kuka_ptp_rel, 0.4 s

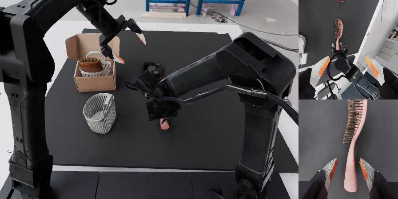R joints 50 107 58 -24 20 32, 304 -60 44, 45 -5 -89, 14 -98 12, 57. L joints -18 114 122 -80 37 -38, 369 49 288, 3 -64 -77, 22 -75 63, 90. Camera -206 0 627, 71 -2 -70, -1 -100 2

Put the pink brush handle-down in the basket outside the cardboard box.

R: PTP_REL {A1 -0.08, A2 -0.06, A3 -0.03, A4 0.16, A5 -0.20, A6 0.15}
R: GRIP(57.9)
L: PTP_REL {A1 -0.10, A2 0.21, A3 0.31, A4 -0.22, A5 -0.18, A6 -0.30}
L: GRIP(89.9)
